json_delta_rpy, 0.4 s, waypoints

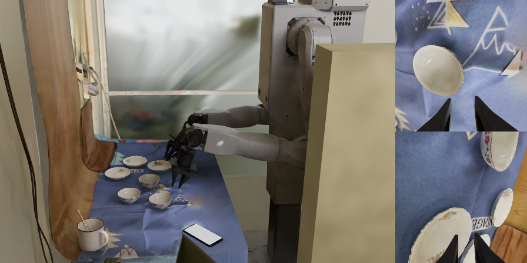R 560 -20 73, 66 27 -70, 65 27 71, 16. L 542 297 94, 32 0 -95, -95 1 -32, 25. Base. Camera 644 1881 892, -11 -93 -34, -99 12 0

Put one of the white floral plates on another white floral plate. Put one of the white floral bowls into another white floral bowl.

{"right": {"position": {"x": -50.1, "y": -41.7, "z": -11.8}, "rotation": {"roll": 0.4, "pitch": 0.3, "yaw": -11.0}, "grip": 0.20}, "left": {"position": {"x": -0.1, "y": 0.2, "z": 0.0}}}
